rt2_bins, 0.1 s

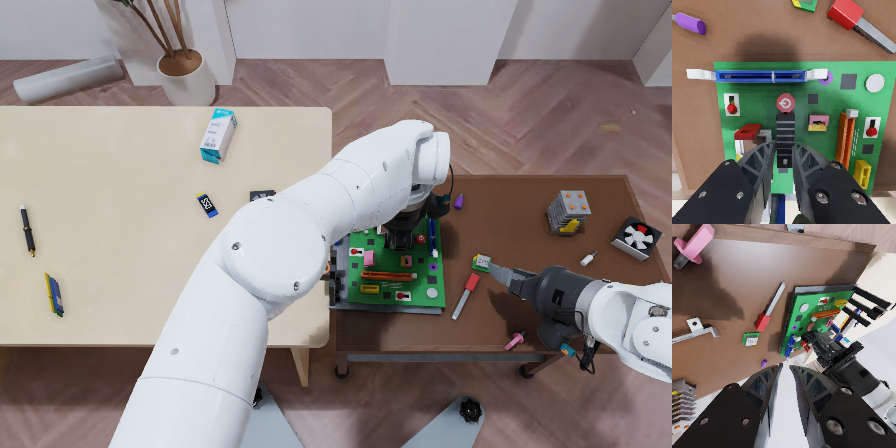R 419 -196 134, 58 48 -66, -17 86 48, 17. L 517 -24 46, 1 -1 -100, -100 0 -1, 18. Camera 85 64 814, 51 3 -86, 5 -100 0

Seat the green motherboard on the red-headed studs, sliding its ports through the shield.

0 128 128 128 128 128 128 206 127 128 128 128 128 128 255
